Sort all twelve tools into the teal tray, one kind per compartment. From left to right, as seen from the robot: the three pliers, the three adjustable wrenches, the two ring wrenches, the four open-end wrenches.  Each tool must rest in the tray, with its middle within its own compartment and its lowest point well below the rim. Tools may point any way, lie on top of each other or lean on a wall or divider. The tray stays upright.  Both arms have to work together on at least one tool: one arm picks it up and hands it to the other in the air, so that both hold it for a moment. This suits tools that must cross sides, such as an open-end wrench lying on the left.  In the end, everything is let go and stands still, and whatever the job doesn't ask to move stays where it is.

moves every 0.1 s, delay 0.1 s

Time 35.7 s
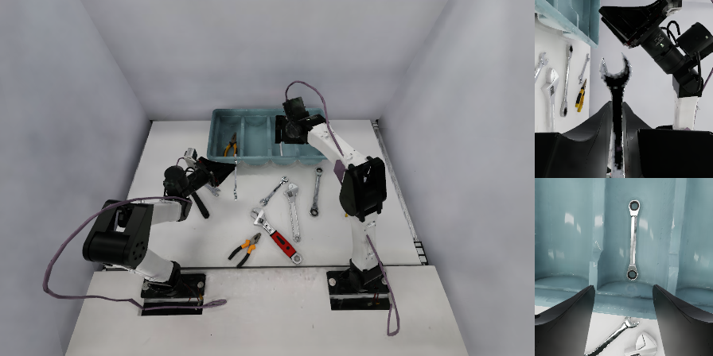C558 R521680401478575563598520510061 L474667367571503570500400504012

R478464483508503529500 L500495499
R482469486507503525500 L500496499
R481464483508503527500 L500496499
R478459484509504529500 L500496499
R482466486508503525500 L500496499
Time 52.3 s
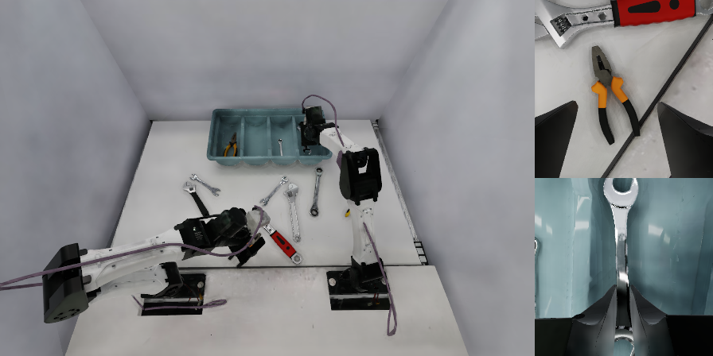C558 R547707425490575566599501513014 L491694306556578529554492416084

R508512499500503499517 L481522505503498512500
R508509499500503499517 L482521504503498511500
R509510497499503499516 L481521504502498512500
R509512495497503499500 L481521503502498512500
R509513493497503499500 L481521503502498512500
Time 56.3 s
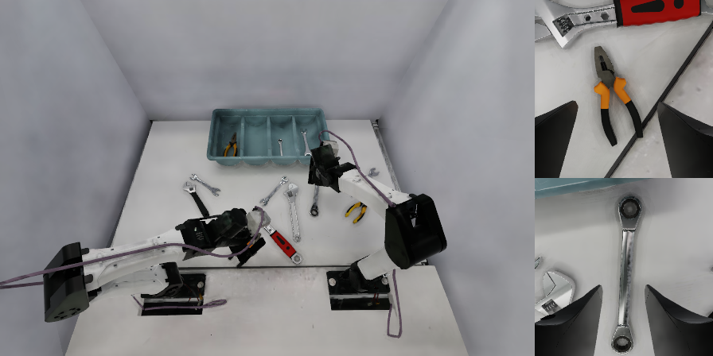C558 R555696368509577563599499486045 L490696306555578529554494416084

R506509491501505500500 L484516503501498510500
R507512491500505500500 L484516503501498510500
R507514490500505499500 L484516503501498509500
R508516490499505499500 L484516503501498509500
R508515489499505499500 L484516503501498509500
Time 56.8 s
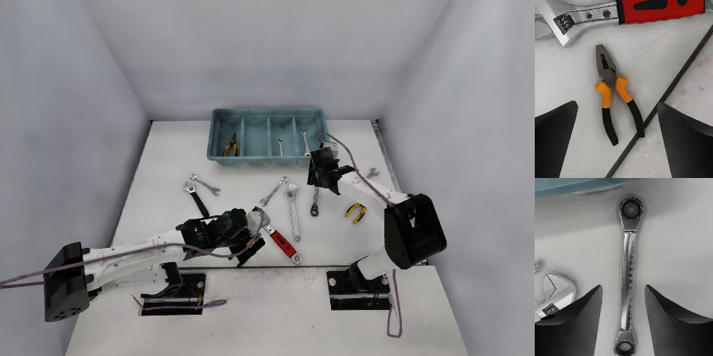C558 R555697369509575565599500485045 L490696307554578530554495416084

R507513489498505499500 L484516503501498509500
R507512489498504499500 L485516503501498509500
R507511489498504498500 L485516503501498509500
R507512489498504498500 L486514502500498508500
R508512489498504498500 L488511502500499507500
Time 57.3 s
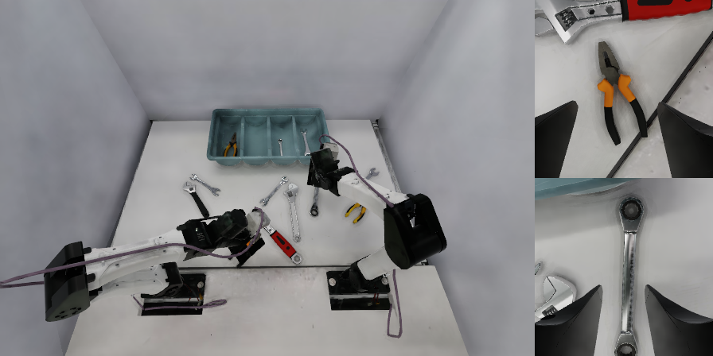C558 R555697369509575566599501485045 L489697307553579531555496416084

R508512488497504498500 L488511501500499507500
R508512488497504498500 L489511501500499507500
R508512488497504498500 L489511501500499507500
R508512488497504498500 L488511501500499507500
R508512488497504498500 L489510501500499506500
R508512488497504498500 L489510501500499506500
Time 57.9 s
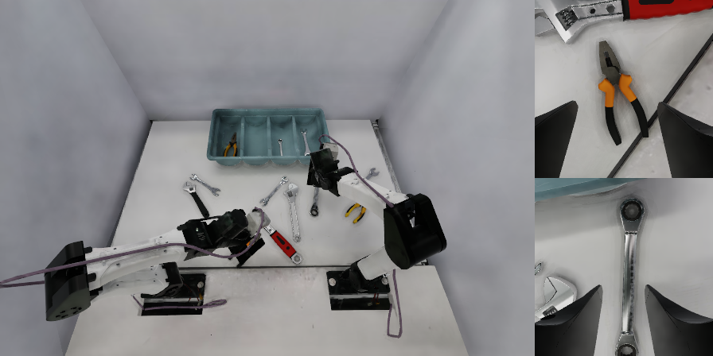C558 R555697369509574566599501485045 L489697307552580531554497416084

R508512488497504498500 L489510501500499506500
R507510489497504498500 L489510501500499506500
R505506493498502499500 L489510501500499506500
R503502496 L490509500500499506500
R503501497 L492507500500499505500
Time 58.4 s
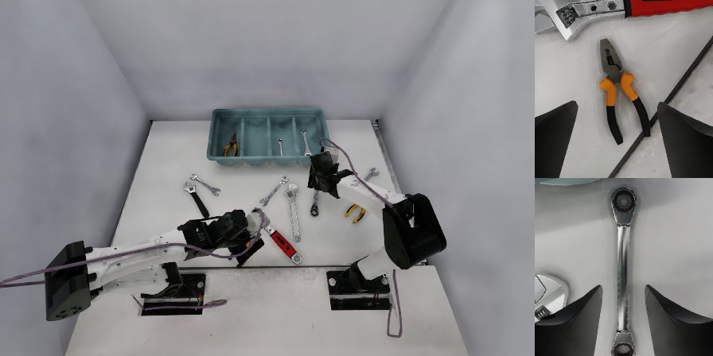C558 R556700367512576564598500482045 L487699307550581531554498416084

R502501497 L495504500500499503500
R502501497 L496502500
R502501497 L497502500
R502501497 L497502500
R502501497 L498502500
R502501497 L498501500
R502501497 L498501500
R502501497 L498501500
R502500497 L498501500
R502500498 L498501499
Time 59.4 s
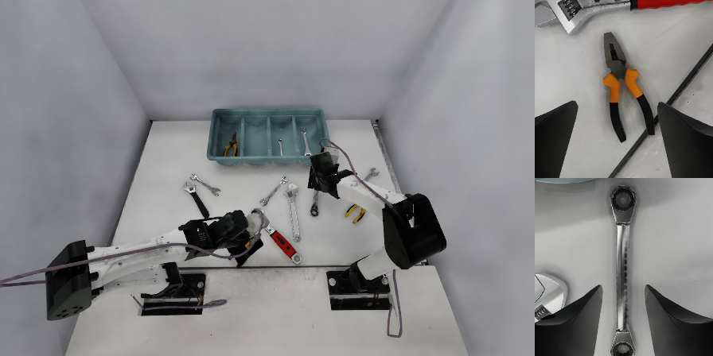C558 R556700366512576564598499482045 L486699307548582531555500416084

R502499499 L498501499
hold
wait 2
L500503500499496500500
L501504499499493500500
L502506499500487500500
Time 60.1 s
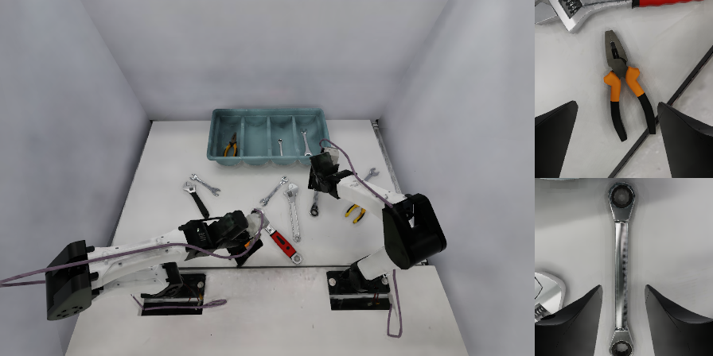C558 R556701366513576563598499482045 L486700307547582532556500417084

L505508497500483499500
R499507504 L506508497500481499500
R499515507 L507507500500478497500
R500522508 L507510503500481496500
R499528509500499500500 L508514503501484495500
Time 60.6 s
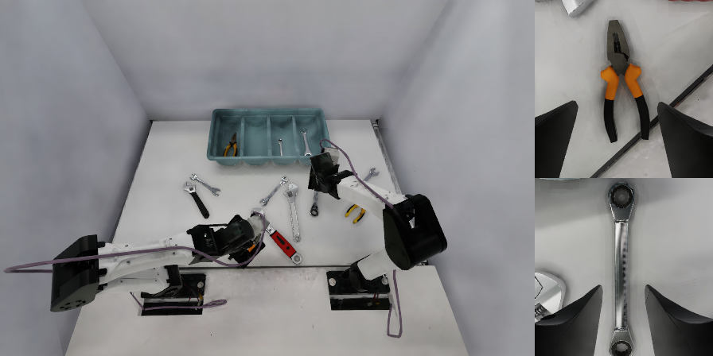C558 R556702366512576564598499482045 L486704306537584539570503428084

R500531508 L507518503501489496500
R499529508 L508520503501493496500
R498520508 L510512503502495495500
R497517509502498501500 L511509504502497494500
R497516509502498501500 L510509503502497494500
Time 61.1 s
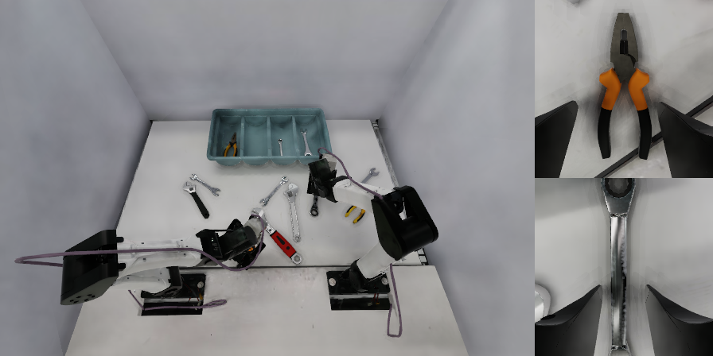C558 R557710366513577563598498481045 L486711306535584542575502434084

R497517508 L507512502501498496500
R498516506 L503511500
R499512505 L499511498
R500511502 L495511497499499503500
R500512501 L494511496498499503500
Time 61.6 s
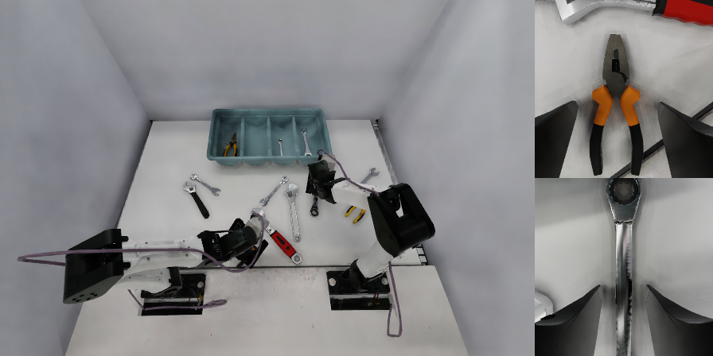C558 R556712368512575565598500481045 L489711308540580545575499434084

R500512500498498499460 L494511496498499503460
R500512500498498499460 L493511496498499504460
R500512500498498499468 L493511495498499504460
R499512500498498500485 L492511494497499504460
R499512500498498500485 L492511494497499504460
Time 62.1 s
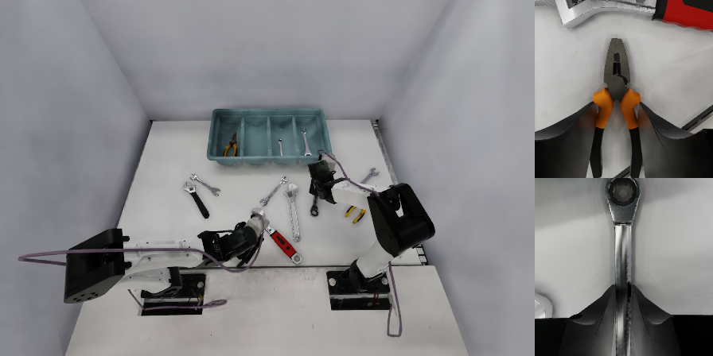C558 R556712368513575565598500481017 L490711308540579546576499435043

R499512500498498500485 L492511494497499504460
R499512499 L492511494497499504460
R499505499498498500490 L492504494497499504490
R500498499497498499490 L492497494497499504490
R500498498497498499490 L492497494497499504490
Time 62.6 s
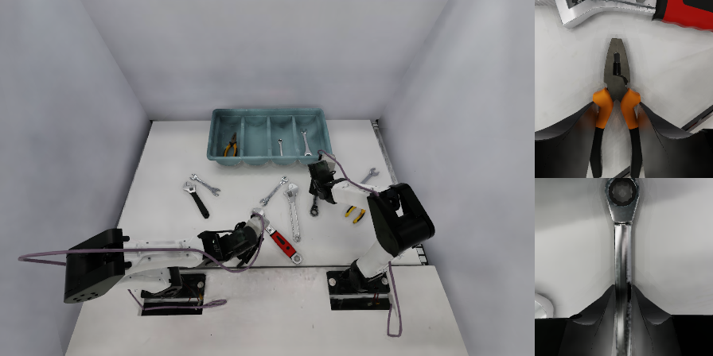C558 R556712368512574566598500481017 L490711308540579546576499435043

R500498498497498499490 L492497494497499504490
R500499498497498499490 L494497494497500504490
R500499498497498499490 L495497494497500503490
R500499498497498499490 L496497494497501503490
R500499498497498499490 L496497494498501502490
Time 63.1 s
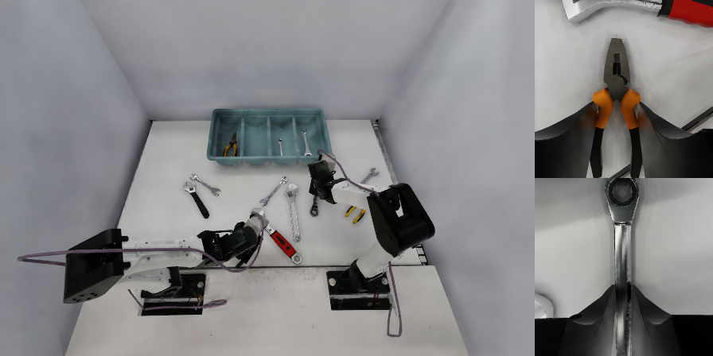C558 R556712368512574566598500481017 L488711308538581546577500436043

R500499498497498499490 L497497495498501502490
R500499499497498499490 L497497495498501502490
L498497495
L498497495
L499497495
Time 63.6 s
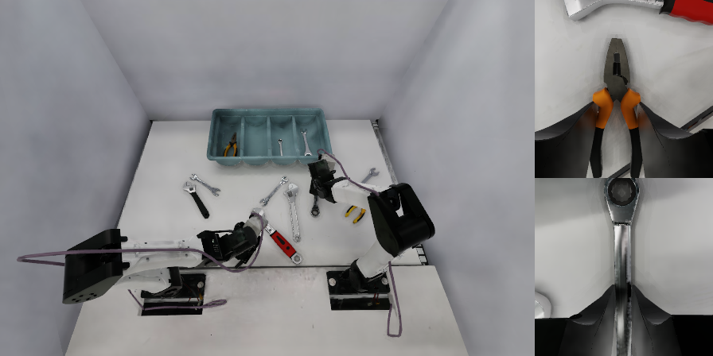C558 R557712368513576564598499482017 L488711308537581546577501436042

R498499501 L498497495
R498499501 L499497495
R498499501 L499497495
R498499501 L499497495
R498499502 L499497495
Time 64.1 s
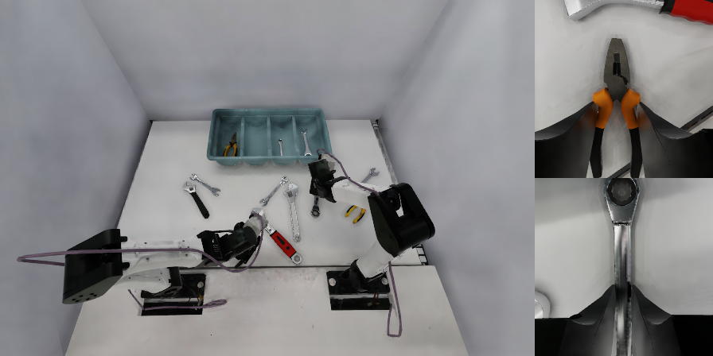C558 R557712368512576564598498483017 L488711308537581546577501436042

R498499502 L499497495
R498499502 L499497496
R498499502 L500497497
R498499502 L502497499
R499499502 L503497500
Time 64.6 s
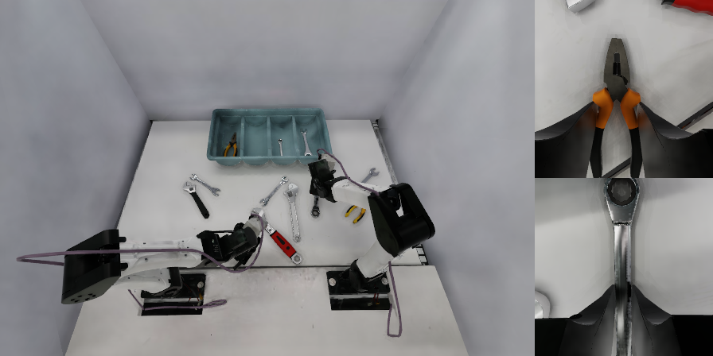C558 R557712367512576563598498483017 L486711307535582544577502436042

R499499502 L504497500
R499499502 L504497500
R498489494502500502490 L506483501
R497480487503500502490 L507469502501501497490
R498464476504500502490 L509450510502499495490
R500450470507501503490 L515433520504498491490
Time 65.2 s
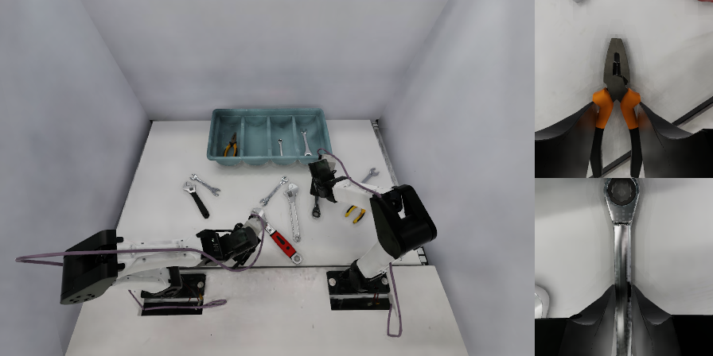C558 R557710365512577562599498484017 L485709306532585543576504435042

R502445472508501503490 L513437533505495490490
R505448476508502502490 L507450543505493492490
R509457479505503500490 L499466545504493495490
R510460481504503499490 L498473545504494496490
R509454485505503500490 L503474547505495495490
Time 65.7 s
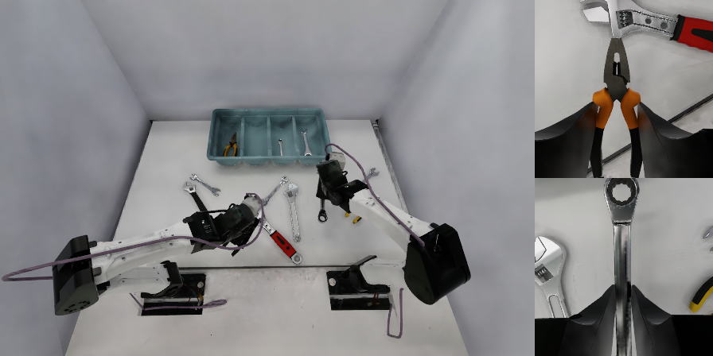C558 R558692353508576565599500488017 L484693317531583547583501444042

R508446490508503501490 L505473549506495494490
R506454496509503501490 L509476540506497494490
R503454501510502501490 L508474542507497493490
R502454505509501500490 L507473546507496493490
R500448508510500500490 L505471552508495493490
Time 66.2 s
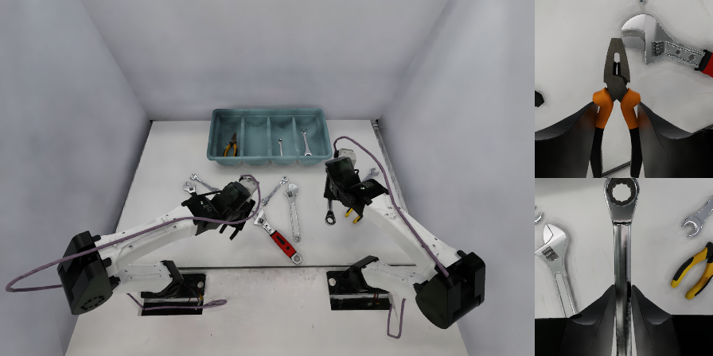C558 R560679348507575566599501488017 L481689329527583549587501451042

R494451523512499500490 L504469558509493493490
R489461535512499500490 L503469558509494494490
R485472542511499499490 L504469557509494494490
R482483549510499499490 L502469558509494494490
R480484554512499500490 L501469558509493494490
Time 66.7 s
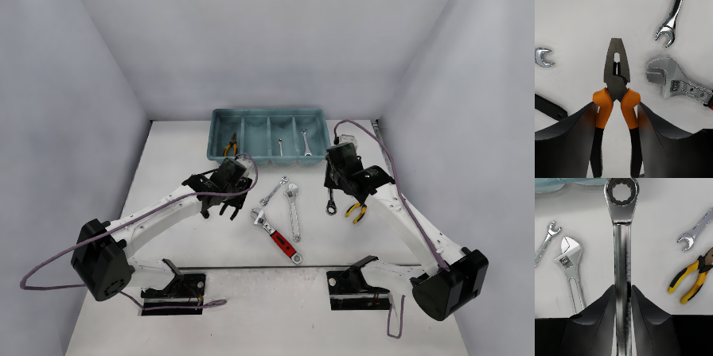C558 R557670355506573568600500492017 L478683346521582554592502461042

R478480557515499502490 L500470557509494494490
R476476561517498503490 L499471559509493495490
R475474562518498504490 L498472559509494495490
R475474562517498504490 L498473559510494495490
R475475562517498504490 L497476560510494495490
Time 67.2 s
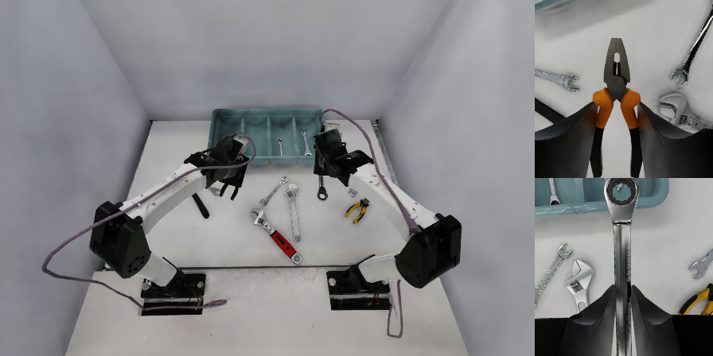C558 R550671370504571570600498496017 L476679363515581557596502471042

R475475562517499504490 L496477561510494495490
R476475561517499505490 L496478561510494496490
R477474561517499505490 L495479562510494496490
R477473562517499505490 L494480562510494496490
R477473561517499504490 L493481561510495496490
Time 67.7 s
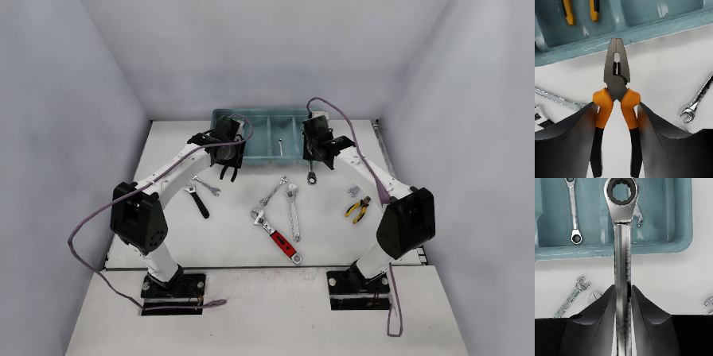C558 R542671386501568574600498499017 L473678380510580559598502480042

R477473561517499504490 L492482562510494496490
R477474560517498504490 L492482562510495496490
R478474558516498504490 L492482561510495496490
R478473559516498505490 L491482561510495497490
R477472559516499505490 L490483561510494497490
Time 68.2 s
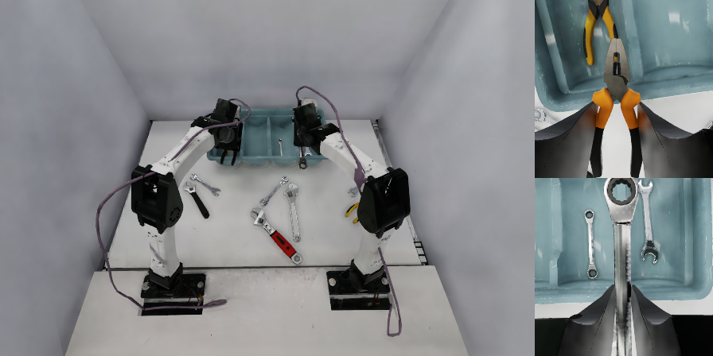C558 R535672403498564577600498503017 L469678398506579561599501488042

R478472558516499505490 L490484559510494497490
R478473557516499504490 L490495555508494498490
R479475556515498503490 L489505550506495498490
R480477553514499503490 L490510546505495498490
R484489547513499503490 L491519537504496498490
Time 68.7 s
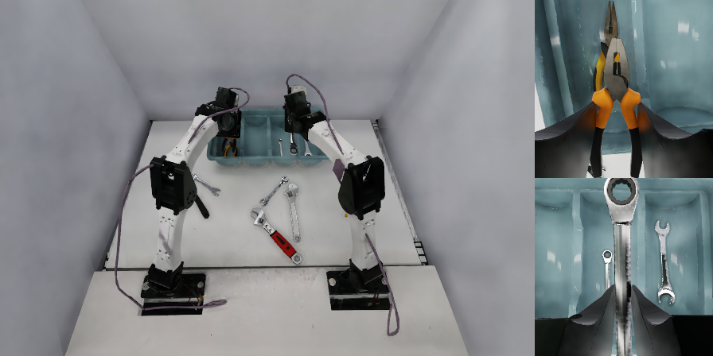C558 R526671421495558582600499507017 L467683415503579561600501494043

R486500541512499503490 L493523530504497498490
R489507536511499503490 L495524524504498497490
R491511532512500504490 L497522525505498497490
R492511528514501505490 L497524526506498497490
R494507523515501505490 L497525526506498496490
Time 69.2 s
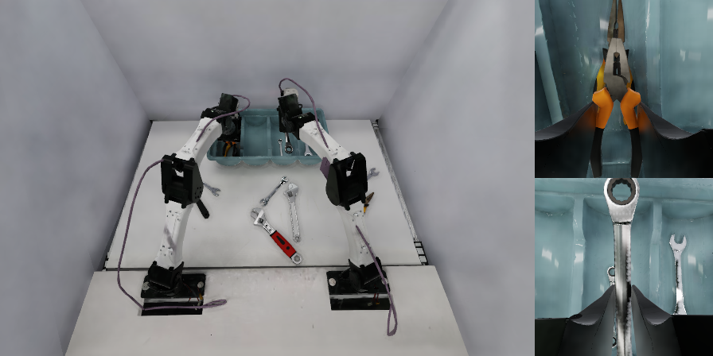C558 R524684428494560580600498510017 L466696417500583555600503495043

R495512521515502505490 L497522525507498496490
R495516520515502505490 L498518525508498496490
R495512520515502506490 L499515524509498496490
R495509520514502505490 L499513524510499495490
R495504519514502505490 L499509523510499496490
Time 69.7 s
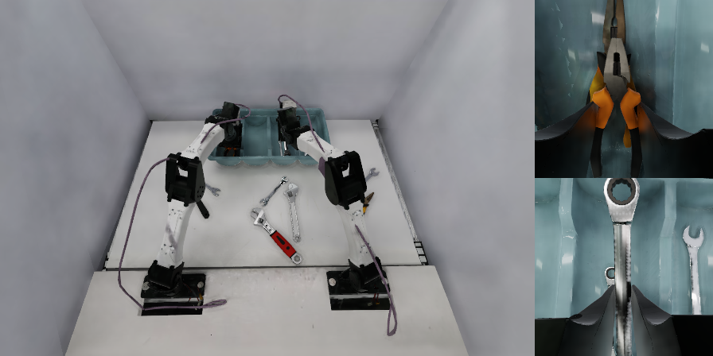C558 R524698429493558581599498510017 L466706418500585553600503495043

R495500518513502505490 L498508522509498496490
R496493517513502505490 L498508522508498496517
R496487517513502505490 L498508521508498497517
R496484516512502505490 L498508521508498497516
R497486515511502504490 L498507519507499497500
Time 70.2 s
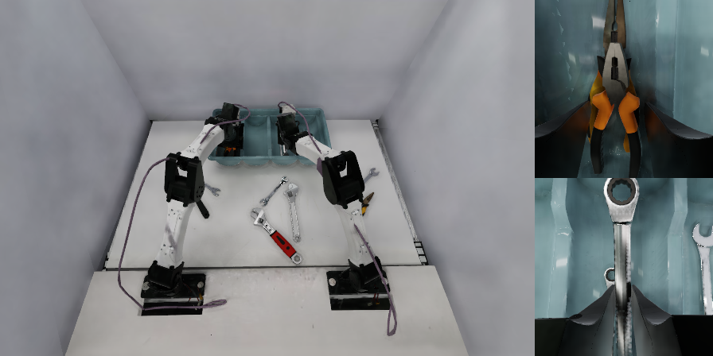C558 R523702430493556582600499510017 L465706419500583555600502496058

R497487514510502504490 L498505517506499497500
R497487514510502504490 L498503517506499497500
R497487514510502504490 L499503516506499497500
R498487514510502504517 L499489514508499497500
R497487514510502504517 L499475512509499497500
R498474511510502504516 L499452510511499497500
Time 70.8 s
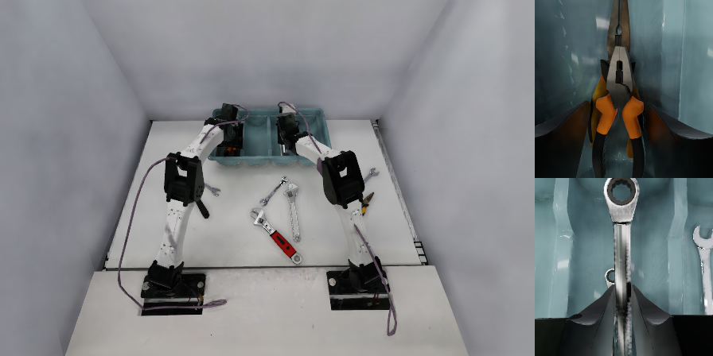C558 R523700431492554584600500510031 L464707420500583556600503496058

R500465505507502502500 L499430507513499496500
R500449495505503502500 L496411498515497497492
R500450495505503502500 L497417502516497496492
R500430490505504502500 L495415496517495497494
R498427482506508503508 L489438486514492498500
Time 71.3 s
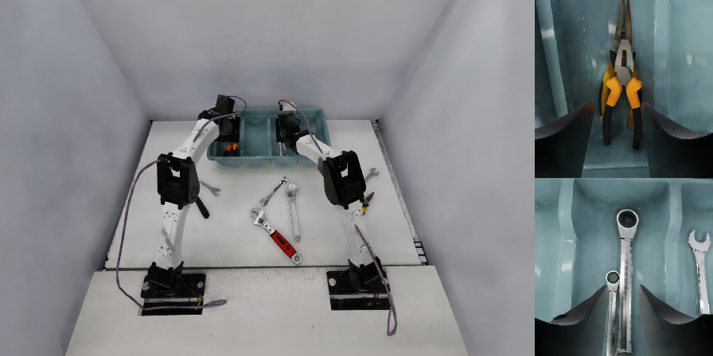C558 R523697430493555584600499509032 L464691417501580560600501497051

R496431471503512504508 L483459474510490500500
R494442464502513504505 L480467473510488500500
R493460457499516504500 L479467478513487500500
R497476454497518504500 L479468481516485499500
R501489452495520503500 L479472481516485499500
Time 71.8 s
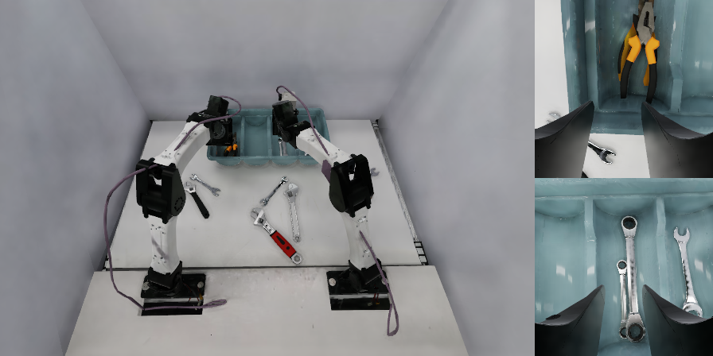C558 R519677419500554584600501499040 L456682400492580560600505507051

R503497450494521503500 L478476480516485499500
R504500449494522503500 L478479482517484499500
R505500450494523503500 L478482482517484499500
R505501449495523503500 L478485482517484499500
R506502450495523502500 L478488482518484500500
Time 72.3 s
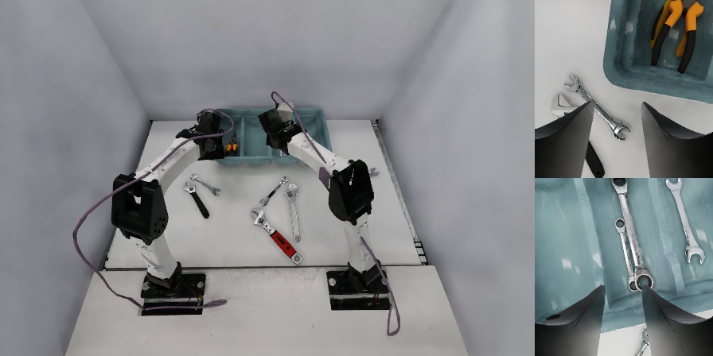C558 R516680402514563577598502480040 L448683385480577561597508522051

R506502451496522502500 L478490482518484500500
R507504451497522502500 L478493482518484500500
R507504452498523502500 L479494483519484500500
R507505454498522501500 L479496484519485500500
R507508454498522501500 L479499483519484500500
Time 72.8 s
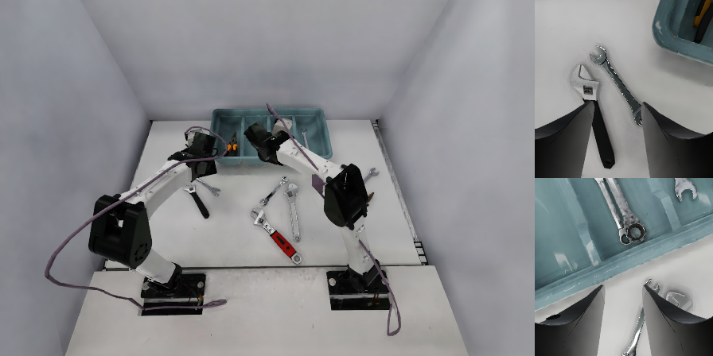C558 R514685386526569567593501463040 L440687371470572562593510535051

R507511455498522500500 L478500483519484500500
R507514458498521499500 L479500484519484500500
R509510471499516498500 L485494495517488500500
R509516480499514497500 L489497502517489500500
R510520486499513496500 L492500507516490500500
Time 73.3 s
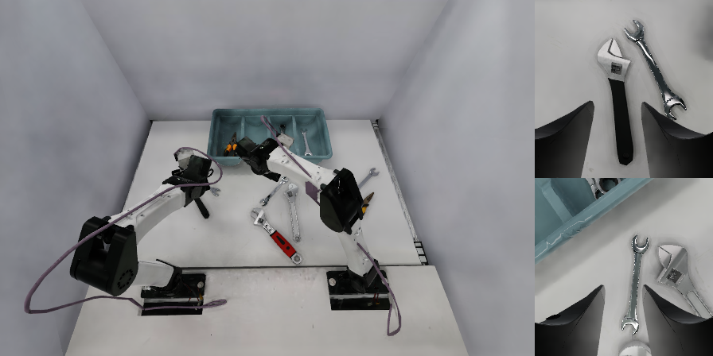C558 R512689371535574557584503445040 L433692360459566563588509548051

R508524487499512496500 L492506504514490500500
R507523488499510496500 L493504505514491499500
R505519489499508497500 L494500508514491499500
R505514490499506497500 L495496510513493499500
R506515491499505496500 L497495511513494499500
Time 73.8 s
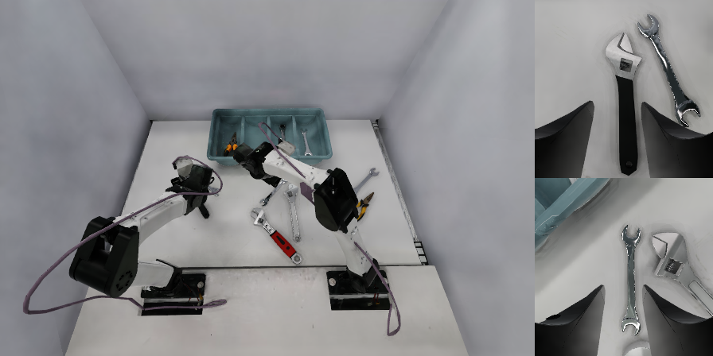C558 R513694369540575553578503437040 L431698357454563563584508553051

R507517492498504495500 L497497512512494499500
R507519492497504495500 L498499511511494500500
R507520491497503495500 L498501511510494500500
R507519491497503495500 L498503510509495500500
R507516492498503496500 L497502509508495500500
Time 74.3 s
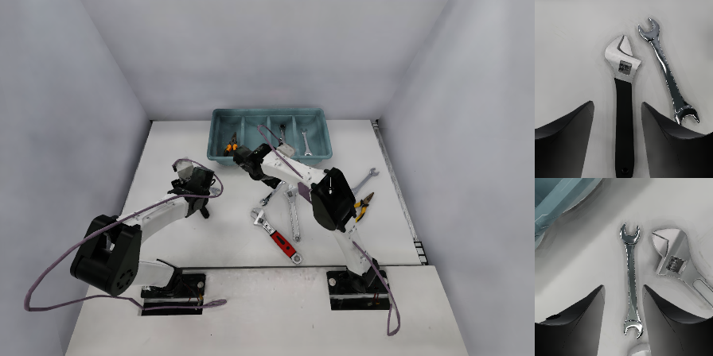C558 R513697369541575551576503435040 L431700357453560564583506556051

R507515492498502495500 L497498509508496500500
R507514492498502495500 L497495510509496500500
R507514492498502495500 L497495509508496500500
R507513492498502495500 L497495509508496500500
R507512492498502495500 L497495509508496500500
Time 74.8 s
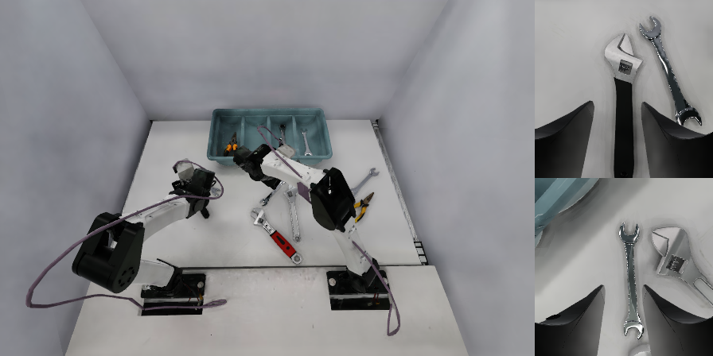C558 R513697369541576551575503434040 L431701357452560564582505556051

R507512492498501495500 L497495508507497500500
R507512492498501495500 L497495508507497500500
R507512492498501495500 L497495508507497500500
R507512492498501495500 L497495508507497500500
R507512492498501495500 L497495508507497500500
R507512492498501495500 L498495508507497500500
R506510494498501496500 L497495508507497500500
R504506496499501497500 L498495508507497500500
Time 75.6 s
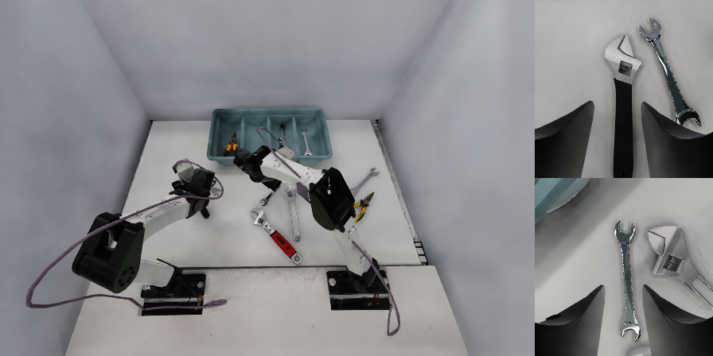C558 R514699368543576549575501434040 L431700357452559564582505557051

R503502498 L498496507506497500500
R503499499 L498496507506497500500
R504499499 L498496507505498500500
R504499499 L499496506505498500500
R503499499 L499497506505498500500
R503499499 L499497506505498500500
R503499499 L499497506505498500500
R503499499 L499497506505498500500
R503499499 L499497506505498500500
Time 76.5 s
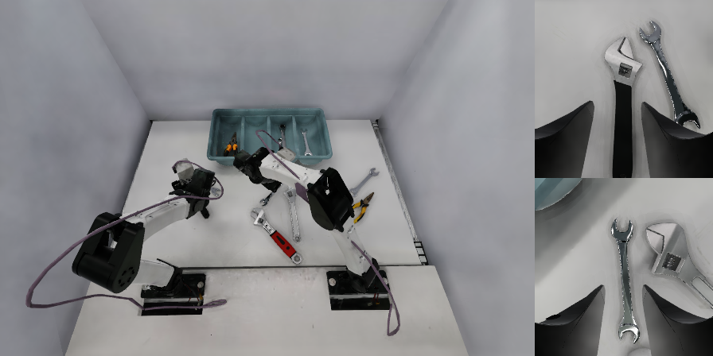C558 R514701367544576549574500433040 L431700358451558565582504558051

R503499499 L499497506505498500500
R502499500 L499497505503498500500
R502499500 L500498503
R502499500 L500498502
R502498501 L500498502
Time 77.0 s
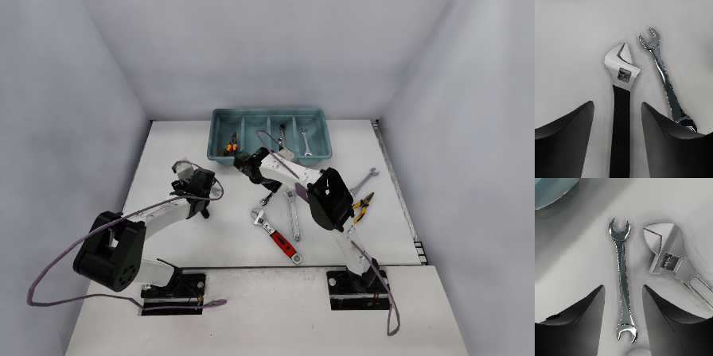C558 R514701367544576548574499433040 L430700359450556566581503559051

R502499501 L500497502
R502499501 L500497502
R502499501 L500498502
R501498501 L500498502
R501498500 L500498502
R502499500 L500498502
R501499501 L500497502
R501499501 L500497502
R500506501 L500498502
R498514500501499499500 L500498502
R498521500 L501505503501501499500
R496526502 L502513504501502499500
R495525505 L502521503
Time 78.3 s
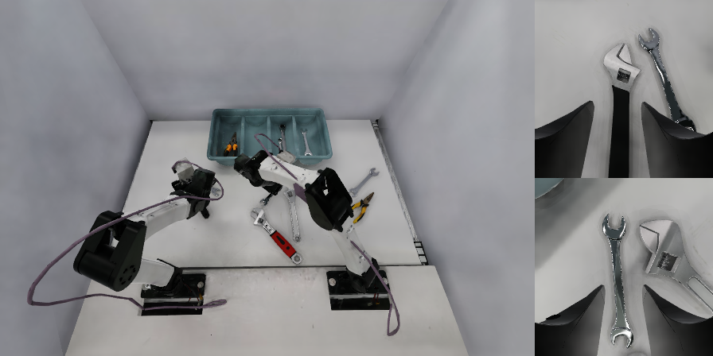C558 R515706365546576547575496434040 L431701360450555567581502559051

R495522507503500502500 L502525502
R495520507504500502500 L502523503
R495518507504500502500 L503520505
R496513507504500502500 L503512505502502499500
R497512506502500502500 L502511504502502499500
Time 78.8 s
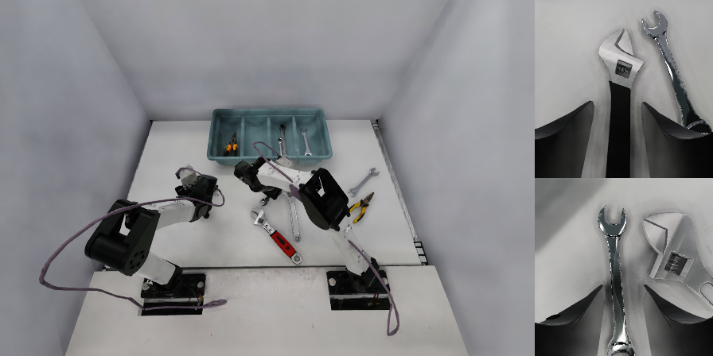C558 R515712365547574548575495434040 L430710359450556566581503559050

R496512505501501503500 L502511503
R495512504501501504500 L501512501
R495512504501501504500 L501512498498503500500
R495512504500501504500 L501512495495503500500
R495512504500501504500 L501512493494503500500
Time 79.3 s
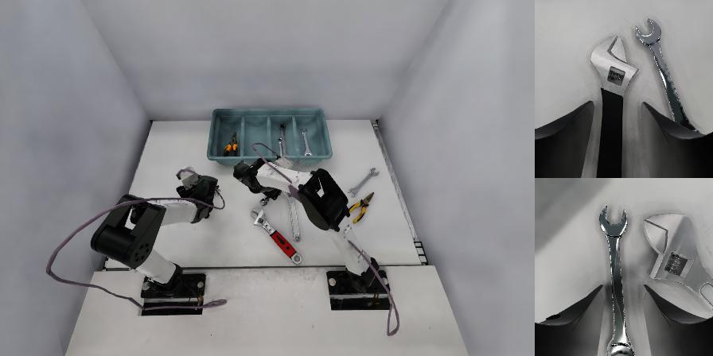C558 R515711365547573549575495435040 L431710362449552569580498560050

R495512504500501504500 L501512493494503500500
R495512504500501504461 L501512493494504500460
R496512504500501504461 L501512493494504500460
R498511502499501503475 L502512493494504499461
R500511500498501502490 L503512494494504499478
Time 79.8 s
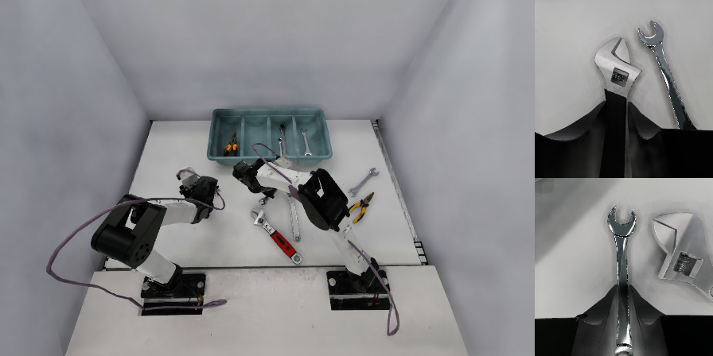C558 R513712366546573551575499434011 L430710361448551569580500560023

R501511500498501501490 L503512494494504498478
R501511499498501501490 L503512494494504498478
R501503499 L504506494494504498490
R501495499 L504500494493504498490
R500496500 L504500494493504498490
R500496500 L504500494493504498490
R500496500 L503500495494504499490
R500496500 L503500497495503499490
